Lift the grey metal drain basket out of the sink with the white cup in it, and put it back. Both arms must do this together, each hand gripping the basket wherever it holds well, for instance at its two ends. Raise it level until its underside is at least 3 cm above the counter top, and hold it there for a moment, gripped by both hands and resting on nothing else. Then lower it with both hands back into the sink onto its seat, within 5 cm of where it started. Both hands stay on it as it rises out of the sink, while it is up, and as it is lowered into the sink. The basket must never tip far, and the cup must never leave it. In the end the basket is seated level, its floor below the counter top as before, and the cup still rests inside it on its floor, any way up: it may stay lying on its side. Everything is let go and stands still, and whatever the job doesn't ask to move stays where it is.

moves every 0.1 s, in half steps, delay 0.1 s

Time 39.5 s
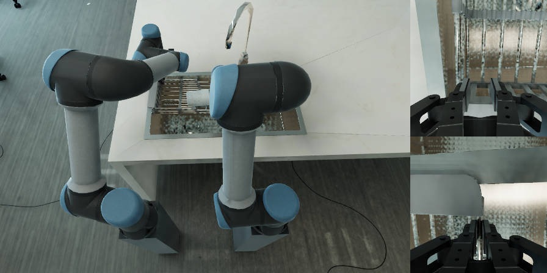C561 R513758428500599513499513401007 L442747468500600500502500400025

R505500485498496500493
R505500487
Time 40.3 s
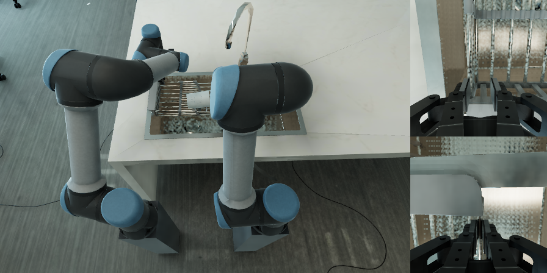C561 R514758425500599512500512401007 L442747468500600500502500400025

R504498491
R504498491
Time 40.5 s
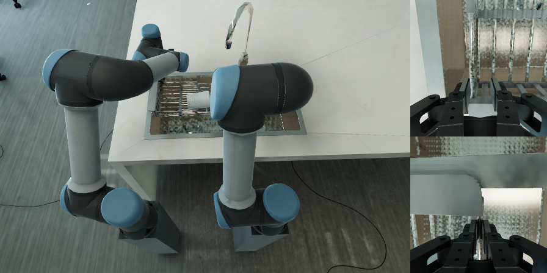C561 R514758425500599512501512401007 L442747468500600500502500400025

R504498491
R505498493
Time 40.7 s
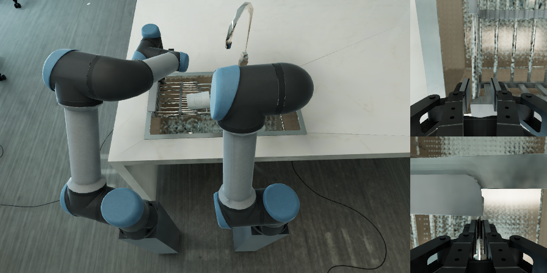C561 R514758424500599512501512401007 L442747468500600500502500400025

R505498493
R503498495
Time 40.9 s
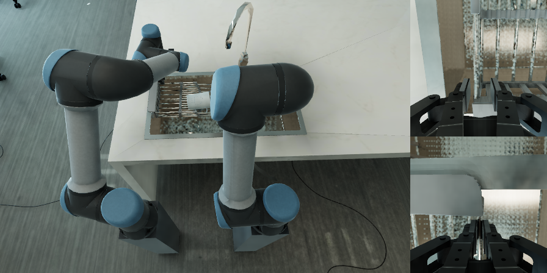C561 R514758424500599512501512401007 L442747468500600500502500400025

R504498497
R502498498
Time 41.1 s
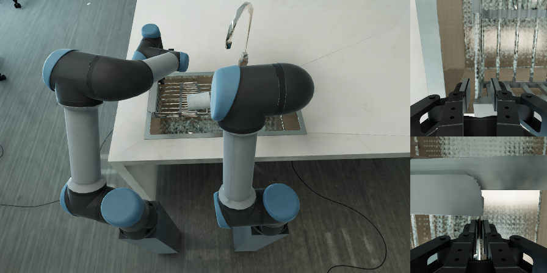C561 R515757424500599512501512401007 L442747469500600500502500400025

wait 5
L500506502
L502514502
L502518502500502500500
L503522504
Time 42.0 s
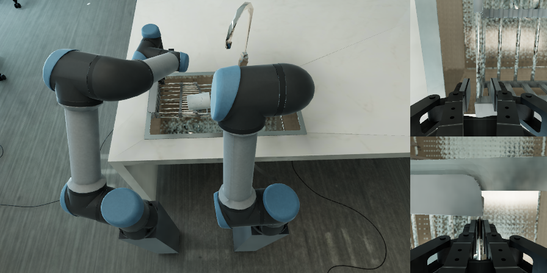C561 R515757423500599512501512401007 L443748469500600500502500400025

L502522502
L502522502
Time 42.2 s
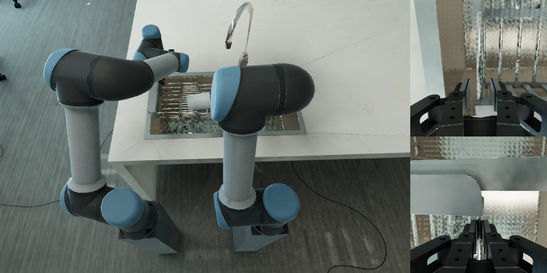C561 R515757423500599512501512401007 L443749469500600500502500400025

L502522502
L502520500500502500500
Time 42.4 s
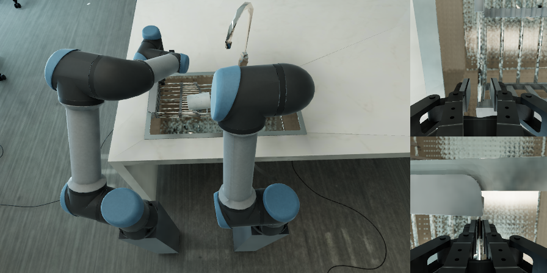C561 R515757423500599512501512401007 L443750469500600500502500400025

L502520500
L502518500
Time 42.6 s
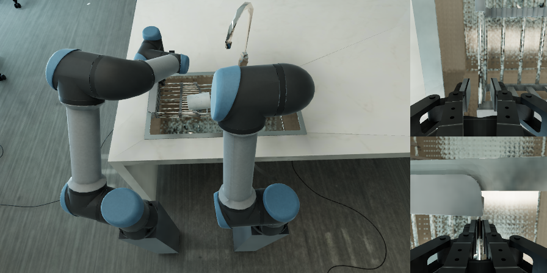C561 R515757423500599512501512401007 L443751469500600500502500400025

L502516500
L502516498
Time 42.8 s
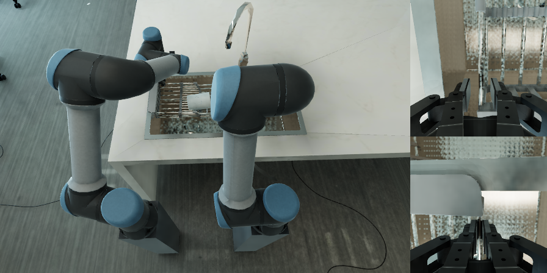C561 R515757423500599512501512401007 L443752469500600500501500400025

L502514498
L502512498
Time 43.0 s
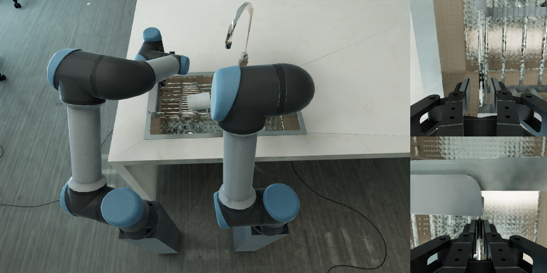C561 R515757423500599512501512401007 L443753470500600500501500400025

L502512498
L502512498
